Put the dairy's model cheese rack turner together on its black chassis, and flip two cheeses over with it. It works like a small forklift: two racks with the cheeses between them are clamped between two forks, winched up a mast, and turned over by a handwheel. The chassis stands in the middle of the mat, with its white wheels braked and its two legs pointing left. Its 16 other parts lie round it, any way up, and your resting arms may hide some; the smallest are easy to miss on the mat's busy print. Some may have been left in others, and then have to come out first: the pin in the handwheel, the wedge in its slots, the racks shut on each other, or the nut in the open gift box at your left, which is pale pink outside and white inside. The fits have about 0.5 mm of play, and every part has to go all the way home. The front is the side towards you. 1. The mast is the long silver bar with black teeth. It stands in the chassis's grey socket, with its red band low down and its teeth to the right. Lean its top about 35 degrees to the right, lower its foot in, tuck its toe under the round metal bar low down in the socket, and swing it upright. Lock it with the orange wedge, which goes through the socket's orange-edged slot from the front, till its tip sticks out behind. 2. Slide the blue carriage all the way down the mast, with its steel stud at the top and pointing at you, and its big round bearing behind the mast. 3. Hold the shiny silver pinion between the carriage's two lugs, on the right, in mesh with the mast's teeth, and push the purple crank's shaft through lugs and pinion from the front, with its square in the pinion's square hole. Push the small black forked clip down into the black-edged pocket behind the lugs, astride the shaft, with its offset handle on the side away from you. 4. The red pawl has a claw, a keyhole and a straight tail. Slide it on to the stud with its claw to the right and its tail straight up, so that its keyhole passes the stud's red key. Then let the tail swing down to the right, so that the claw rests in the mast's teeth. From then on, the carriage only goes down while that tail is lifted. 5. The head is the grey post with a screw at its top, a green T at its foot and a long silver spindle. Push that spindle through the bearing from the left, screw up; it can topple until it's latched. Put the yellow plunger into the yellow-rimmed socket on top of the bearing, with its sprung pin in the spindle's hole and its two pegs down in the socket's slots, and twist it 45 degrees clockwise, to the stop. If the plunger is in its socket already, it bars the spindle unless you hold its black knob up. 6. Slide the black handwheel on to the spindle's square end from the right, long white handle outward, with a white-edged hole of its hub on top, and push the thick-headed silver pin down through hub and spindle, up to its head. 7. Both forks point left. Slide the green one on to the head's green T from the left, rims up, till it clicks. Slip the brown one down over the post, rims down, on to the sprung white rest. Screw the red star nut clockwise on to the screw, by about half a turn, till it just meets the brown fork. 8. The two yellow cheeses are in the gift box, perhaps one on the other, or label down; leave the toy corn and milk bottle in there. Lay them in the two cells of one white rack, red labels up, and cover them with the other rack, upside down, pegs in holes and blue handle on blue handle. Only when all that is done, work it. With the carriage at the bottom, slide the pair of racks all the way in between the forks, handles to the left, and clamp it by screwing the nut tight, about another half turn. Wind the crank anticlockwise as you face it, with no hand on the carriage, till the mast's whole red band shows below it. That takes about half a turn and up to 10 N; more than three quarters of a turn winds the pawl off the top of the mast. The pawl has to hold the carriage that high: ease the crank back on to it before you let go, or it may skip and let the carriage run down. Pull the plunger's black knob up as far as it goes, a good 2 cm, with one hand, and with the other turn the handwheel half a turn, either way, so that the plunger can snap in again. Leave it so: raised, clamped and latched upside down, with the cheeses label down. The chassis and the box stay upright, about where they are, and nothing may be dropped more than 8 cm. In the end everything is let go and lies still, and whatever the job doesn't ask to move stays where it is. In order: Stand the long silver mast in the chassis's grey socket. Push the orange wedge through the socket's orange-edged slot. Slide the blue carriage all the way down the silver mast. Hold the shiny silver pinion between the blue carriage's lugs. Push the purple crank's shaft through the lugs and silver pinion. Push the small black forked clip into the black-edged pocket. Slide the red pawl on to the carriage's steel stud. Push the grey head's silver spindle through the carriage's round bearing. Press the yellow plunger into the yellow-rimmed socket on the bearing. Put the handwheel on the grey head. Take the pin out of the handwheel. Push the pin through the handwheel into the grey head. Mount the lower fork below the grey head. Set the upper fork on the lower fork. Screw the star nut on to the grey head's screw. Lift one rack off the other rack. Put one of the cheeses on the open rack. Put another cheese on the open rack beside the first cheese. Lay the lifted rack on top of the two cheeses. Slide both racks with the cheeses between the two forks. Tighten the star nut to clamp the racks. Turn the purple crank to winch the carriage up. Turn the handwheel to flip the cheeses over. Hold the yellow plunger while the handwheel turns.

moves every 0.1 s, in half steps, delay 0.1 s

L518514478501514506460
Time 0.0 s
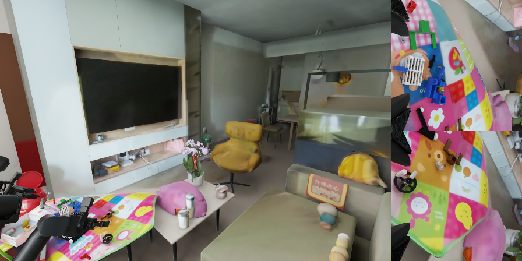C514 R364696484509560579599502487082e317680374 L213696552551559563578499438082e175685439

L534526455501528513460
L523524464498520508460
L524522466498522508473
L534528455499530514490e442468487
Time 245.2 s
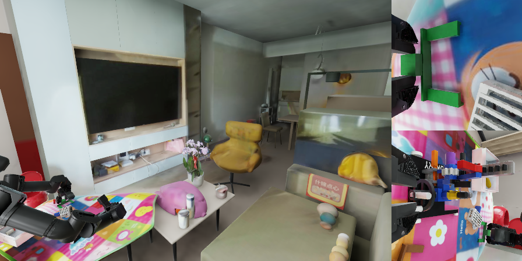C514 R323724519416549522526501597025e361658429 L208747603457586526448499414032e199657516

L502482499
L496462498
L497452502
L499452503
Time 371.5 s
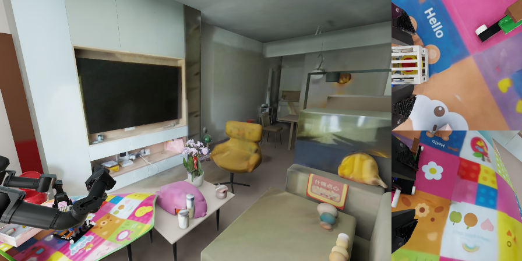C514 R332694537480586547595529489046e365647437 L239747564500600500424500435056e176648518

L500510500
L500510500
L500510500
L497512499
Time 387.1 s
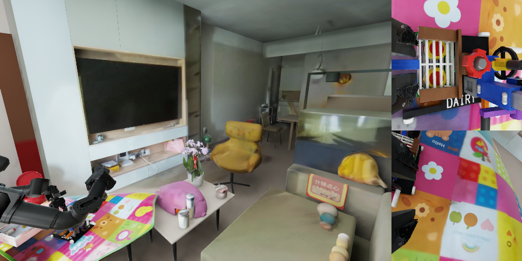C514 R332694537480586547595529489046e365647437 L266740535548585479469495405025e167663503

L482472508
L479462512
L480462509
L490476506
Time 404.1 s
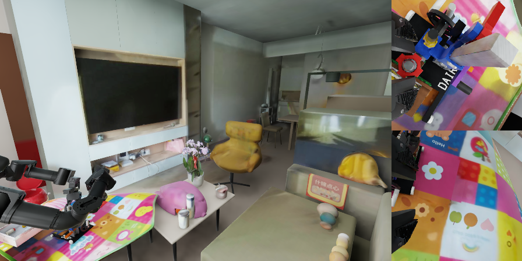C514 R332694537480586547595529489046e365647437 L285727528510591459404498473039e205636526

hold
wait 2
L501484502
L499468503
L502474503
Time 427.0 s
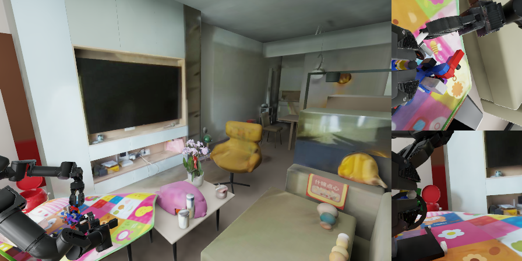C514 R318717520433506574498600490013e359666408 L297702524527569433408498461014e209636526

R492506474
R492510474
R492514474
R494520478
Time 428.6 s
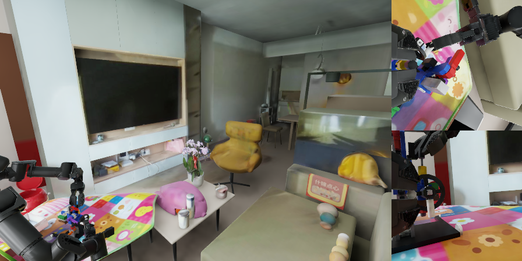C514 R316725512433507574499599490013e356668404 L297703525527569433408499462014e209637525

R501496502 L497518499
R501496502 L497518499
R501496502 L497518499
R501496502 L497518499
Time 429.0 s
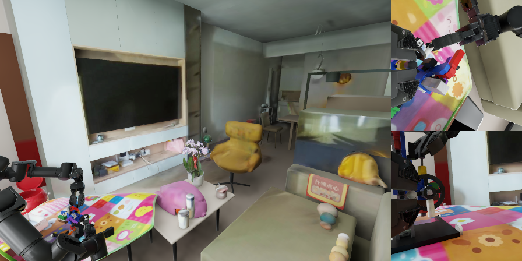C514 R316725512433507574499599490013e356668404 L297703525527569433407500462014e209637525

R501496502 L497518499
L497518499
L497518499
L497518499
L497518499
L497518499
L497518499
L497518499
L497518499
L497518499
R500502500 L496516498
R500504500 L496516498
R500506500 L495518498
R501510502 L495518498
R498504501 L496516498
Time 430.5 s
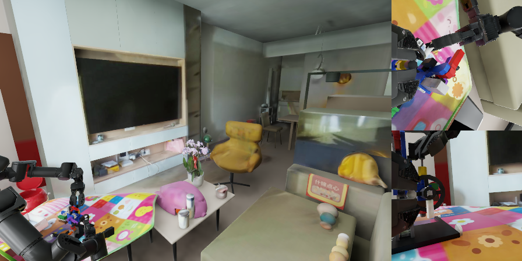C514 R316725512433506574498600490013e356668404 L298703525528569433408500462014e209637525

R500498500 L496516498
R500494500 L496516498
R500492500 L496516498
R500492500 L496516498
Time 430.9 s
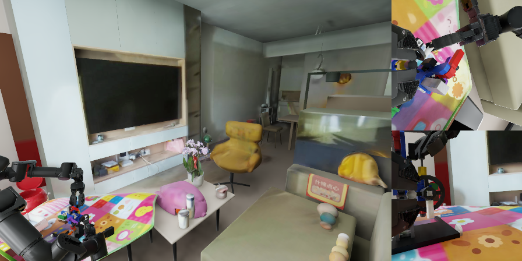C514 R316724512433507574499599490013e357668404 L298703525528569433408500462014e209637525

R500490500 L496516498
R500496500 L495516498
R500502500 L495516498
L496516498
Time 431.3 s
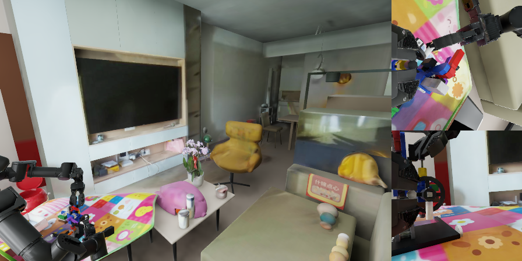C514 R316724512433507574499599490013e357667403 L298703525528569433408500462014e209637525

R500506500 L496516498
R500506500 L495516498
R500504500 L495516498
L495516498
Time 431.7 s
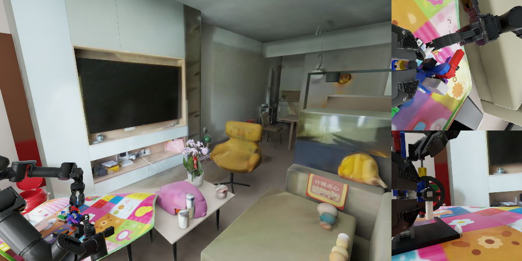C514 R316724512433506574499599490013e357668404 L298703525528569433408500462014e209637525

L495516498
L495516498
L495516498
L495516498
L495516498
L495516498
L495516498
L495516498
L495516498
L495516498
L495510498
L496502500
L495500498
R502500499 L495500498
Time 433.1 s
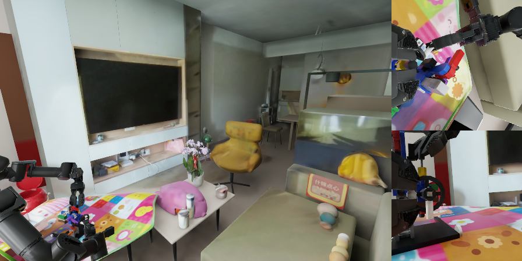C514 R316724512433506574499599490013e357668404 L298702525528569433408499461014e209637525

R503500498 L495502498
R503502498 L495506498
R503502498 L495508498
L495512498
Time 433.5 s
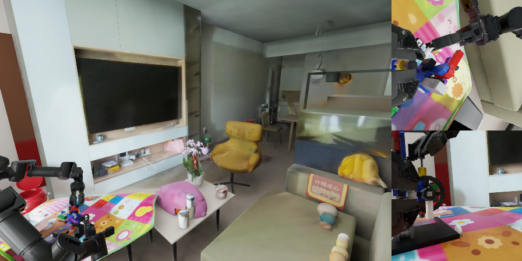C514 R316724512433506574498599490013e357668404 L298702525528569433408499461014e209637525

L495514498
L495516498
L495516498
L495516498
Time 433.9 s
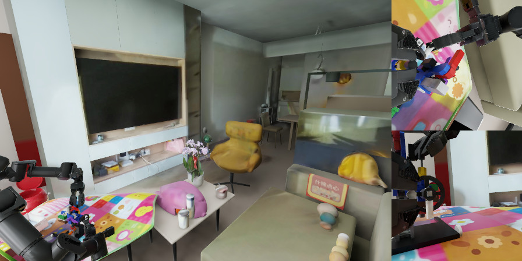C514 R316724512433506574498599490013e357668404 L298703524528569433408500461014e209637525

L496514500
L496514500
L495514498
L495514498
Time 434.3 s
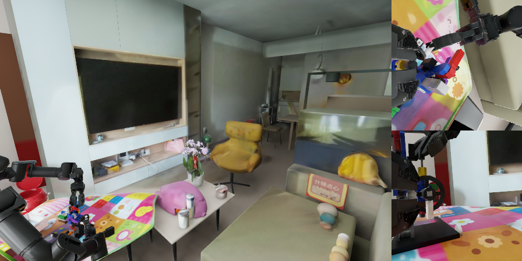C514 R316725512433506574498599490013e357668404 L298703524528569433408500462014e209637525

L495514498
L495514498
L495514498
L495514498
L495514498
L495514498
L495514498
L495514498
L496506500
L496500500
L495500498501500502514
L495502498501500502513
L495506498501500502511
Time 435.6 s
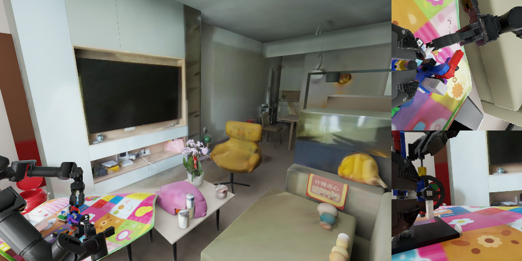C514 R316725512433507574499599490013e357668404 L298702525528569434408500461021e209637525

L494510494499502503505
L493510495
L492510493
L494510494
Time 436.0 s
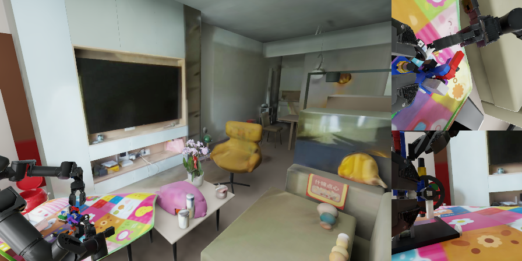C514 R316725512433507574499599490013e357668404 L298702525528569434408500461026e209637526

L495506496
R500502500 L499504498
R502504499
R500508500
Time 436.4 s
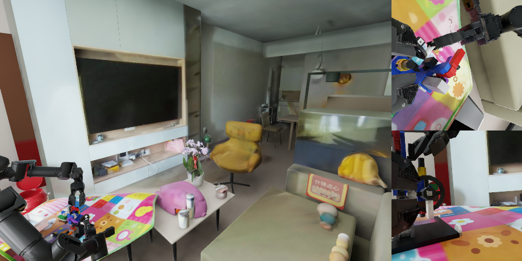C514 R316725512433506574498599490013e357668404 L297703525527569433408499461026e209637525

R500508500
R500502500
R499496498
R500492500
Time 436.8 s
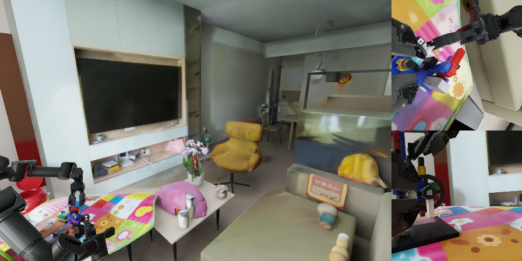C514 R316725512433506574498599490013e356668404 L297703525527569433408499461026e209637525

R500490500
R500496500
R500500500
R500502500
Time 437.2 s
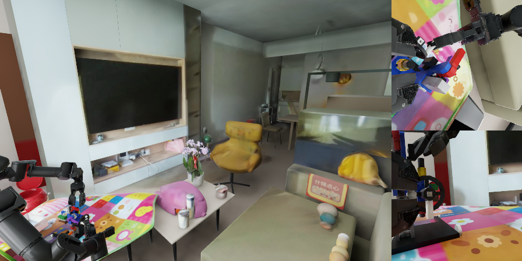C514 R316724512433507574499599490013e357667404 L297703525527569433408499461026e209637525

R500502500
hold
hold
hold
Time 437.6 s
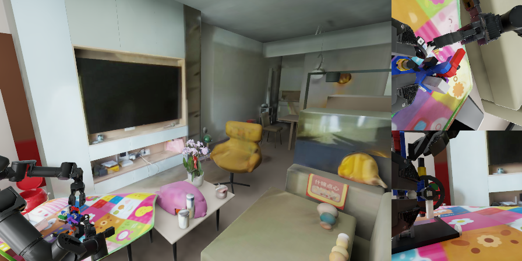C514 R316725512433506574498599490013e357668404 L297703525527569433408499461026e209637525

hold
R498500501500500500514
R498500501500500500514
R497500499500500500512
R495500498500500500506
R495500498
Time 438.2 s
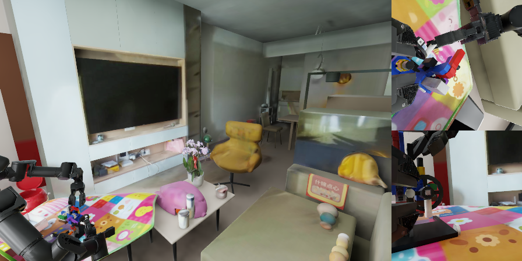C514 R317725512433507574499599490025e357668404 L297703525527569433408499461026e209637525

R496500498
hold
hold
R518498478 L492480518
R534496462 L485464534
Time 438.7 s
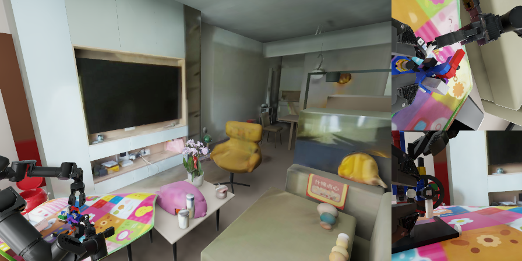C514 R317724511433506574498600490026e357667403 L296702525526569433407498462026e209637526

R529500470 L493466532
R514486480 L497476523
R511474482 L495482516
R514474485 L496480518
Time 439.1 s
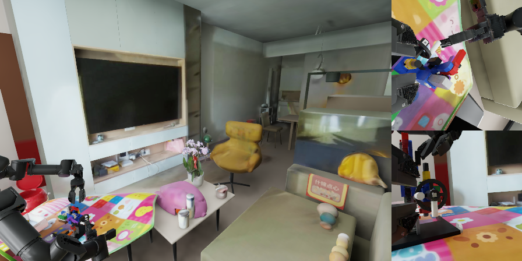C514 R323722505434507574499599490026e360663399 L294697530526569433408498462026e209635526

R509480488 L498482513
R506484490 L499486510
R504488491 L499488510
R503490494 L499490510
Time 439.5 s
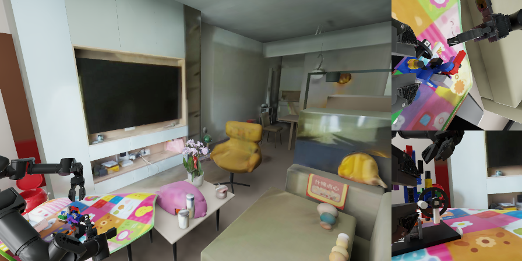C514 R324718503433507574499599490026e362660396 L294695532526569433408498462026e209634526

R503492494 L500490509
R503492494 L501490506e500484504
R504492495 L501490506e500482504
R504492495 L499492507
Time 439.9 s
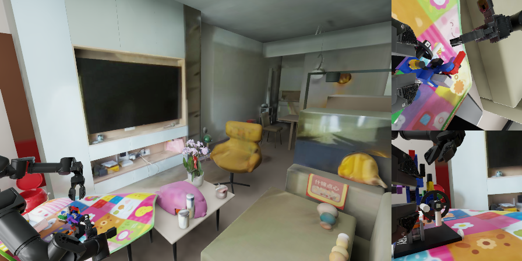C514 R325716502433507574499599490026e363659395 L293694533527569433408499462026e209633527

R502494496 L500494504
L501494502
L501496502
L501496502
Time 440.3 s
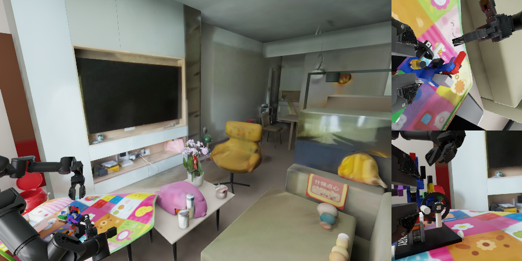C514 R325716502433507574499599490026e363658394 L293693533527569433408499462026e210632527

L501496502
L501496502
hold
hold
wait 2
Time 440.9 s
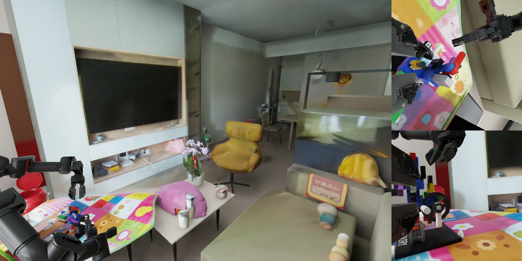C514 R325716502433507574499599490026e363658394 L293693533527569433408499462026e210631527

hold
hold
hold
hold
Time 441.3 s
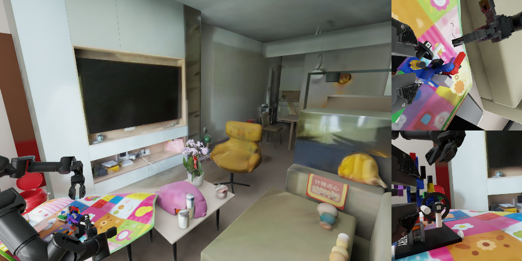C514 R325716502433507574499599490026e363658394 L293693533527569433408499462026e209631527

hold
hold
hold
hold
